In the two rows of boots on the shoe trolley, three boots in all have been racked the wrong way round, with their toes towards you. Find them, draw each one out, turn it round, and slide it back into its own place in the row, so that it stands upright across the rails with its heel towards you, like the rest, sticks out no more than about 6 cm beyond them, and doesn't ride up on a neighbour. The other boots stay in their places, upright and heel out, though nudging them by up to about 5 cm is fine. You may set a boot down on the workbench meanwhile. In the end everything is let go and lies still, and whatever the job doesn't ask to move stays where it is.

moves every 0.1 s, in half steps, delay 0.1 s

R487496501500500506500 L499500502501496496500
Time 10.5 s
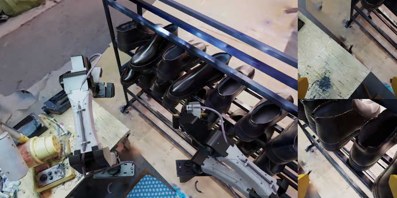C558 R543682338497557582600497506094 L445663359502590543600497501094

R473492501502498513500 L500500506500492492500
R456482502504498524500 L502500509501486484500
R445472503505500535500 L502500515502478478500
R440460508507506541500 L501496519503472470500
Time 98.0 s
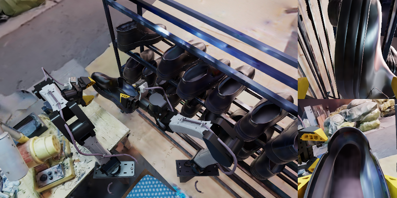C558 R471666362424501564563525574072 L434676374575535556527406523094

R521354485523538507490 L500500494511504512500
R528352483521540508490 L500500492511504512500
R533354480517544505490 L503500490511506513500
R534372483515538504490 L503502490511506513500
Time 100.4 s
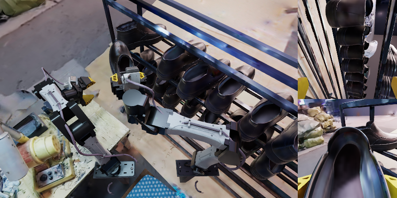C558 R477627355476501597597509524072 L434676375575535556529406519094

R501492498 L500510492505504510500
R501492498 L500510492505504510500
R501492498 L502508492505504510500
R499492498 L502508492505504510500
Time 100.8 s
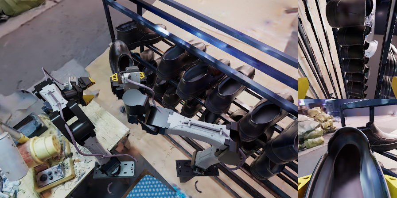C558 R478627355476501597597509524072 L434676375575535556529406519094

R499492498 L502506492505504510500
R501492498 L500506492505504510500
R499492498 L500506492505504510500
R499492498 L502506492505504510500
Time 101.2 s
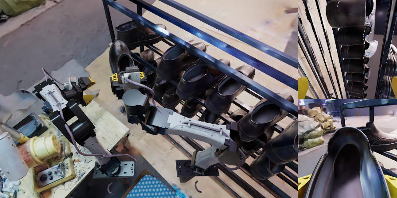C558 R478627355476501597597509524072 L434676375575535556530406518094

R501492498 L502506492504504509500
R499492498 L502506492504504507500
R499492498 L500506492504504507500
R499492498 L500506492504504509500
R499492498 L500506494504504509500
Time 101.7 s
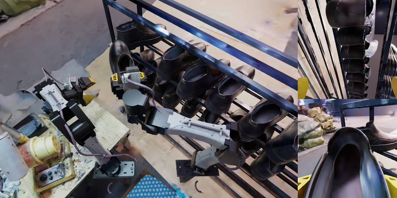C558 R478627355476501597597509524072 L434676375575535556530406518094

R500492500 L502506494504504507500
R500494500 L502506492504504507500
R500496500 L500506494504504507500
L500506494504504507500
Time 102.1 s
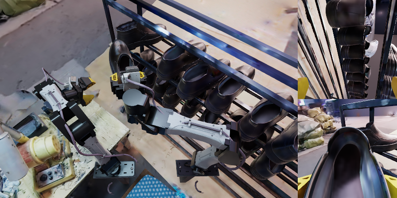C558 R477627355476500597597508524072 L434677375575535556530406518094

L500506494504504507500
R501498490501506496490 L500506494504502507500
R501502482498512493490 L500506494504502507500
R504506485497522489490 L502506492502502507500
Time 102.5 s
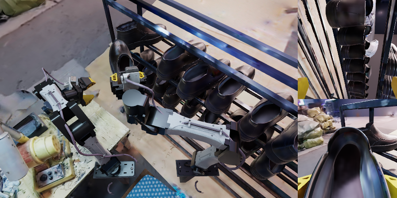C558 R477626354477501597597507523072 L434677375575535556531406517094

R512510493498532487490 L502506492502504507500
R525512515498540487490 L502504492502502507500
R535514531498546487490 L502504494502502507500
R543514548499550489490 L502504492502502507500
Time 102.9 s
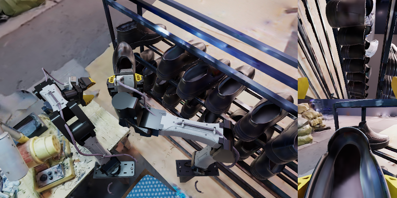C558 R477628354492503600600500508072 L434677375575535556530406517094

R547514561498552491490 L500504492502502507500
R557516577498554491490 L500504492502502507500
R560516582499552496490 L502504492502502507500
R547512559499538498490 L502504494502504507500
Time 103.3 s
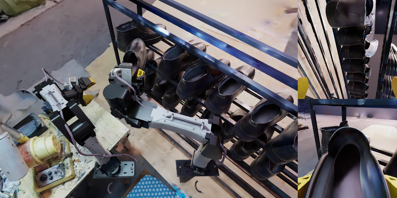C558 R482629365516503599599495484072 L434677375575535556530406517094

R544510558500534500490 L502504492502502507500
R542508564501534504490 L500504494502502507500
R543510568501534502490 L500504494502502507500
R547512574501534504490 L500504494502502507500
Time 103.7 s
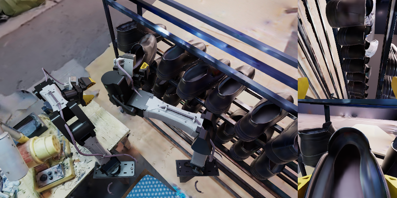C558 R487630376531504595595494469072 L434677375575535556530406517094

R549510576501534502490 L500504492502502507500
R548506572505532506490 L502504492502502507500
R552506573503532505490 L502504494502502507500
R554508572500530500490 L502504492502502507500
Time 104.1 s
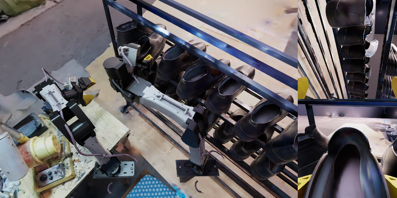C558 R492630389544504590590494457072 L434677375575535556530406517094

R550508564501528502490 L500504492502502507500
R555514564501526502490 L500504492502502507500
R555516562499526502490 L502504494502504507500
R544532548498522501490 L502504492502504507500
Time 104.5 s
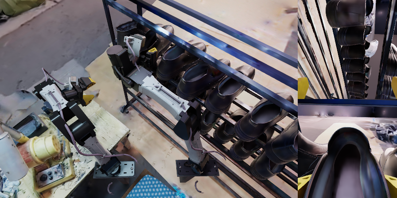C558 R499630400554505584584493447072 L434677375575535556530406518094

R530546534499516504490 L500504494504502507500
R515552519503512505490 L500506494504502509500
R511550512505508506490 L500504492502502507500
R515546506501508502490 L502504492502504507500
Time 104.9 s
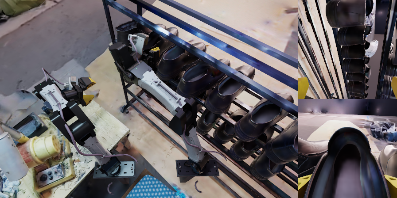C558 R501635404557506582582496443072 L434677375575535556530406518094

R518552503497508497490 L502504492502504507500
R518552501495506494490 L500504494504504507500
R516556502492504491490 L500506494504502509500
R516546502490502491490 L500506494504502509500
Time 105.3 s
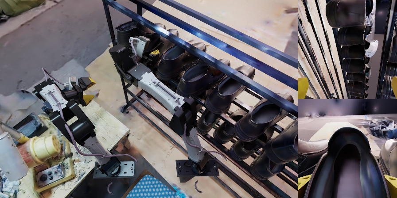C558 R502638405559505581581501441072 L434677375575535556530406517094

R512542501490502491490 L502504492502502507500
R512542501491504489523 L500504492502502507500
R512542501491504489523 L500506492502502507500
R512542501489504488519 L502506492502502507500
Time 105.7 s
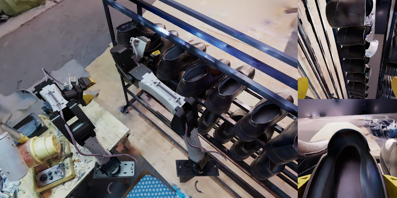C558 R502639405559505581581502441093 L434677375575535556531406517094

R512538501489504488500 L502506492502504507500
R512536501490504491500 L502506492502504507500
R512532501493504494500 L500504494502502507500
R497526482495500494500 L500506494504502507500
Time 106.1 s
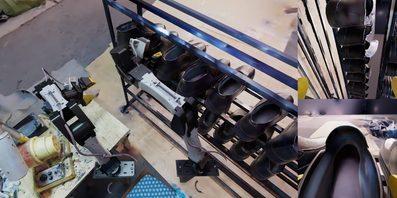C558 R502640404559506581581498441093 L434677375575535556530406517094

R481524463495496494500 L500504494502502507500
R470520444496490493500 L502504492502504507500
R458510428499484498500 L502504492502504507500
R467506432497484495500 L500506494502502507500
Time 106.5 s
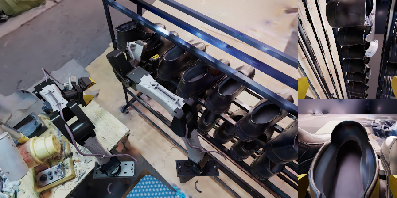C558 R496640398553506585585498447094 L434677375575535556530406517094

R471508433496484493500 L499506496504502507500
R470516437495484490500 L500504494502502507500
R468522443493482488500 L500504492502502507500
R474526453494484486500 L500504494502502507500
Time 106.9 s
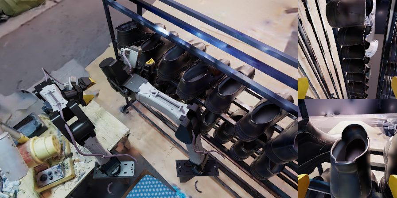C558 R489636387543506590590504457094 L434677375575535556530406517094

R484530462490488483500 L502504494502504507500
R486534469488490478500 L502504492502504507500
R486536475489490480500 L500504494502502507500
R488534478492492485500 L500506494504502507500
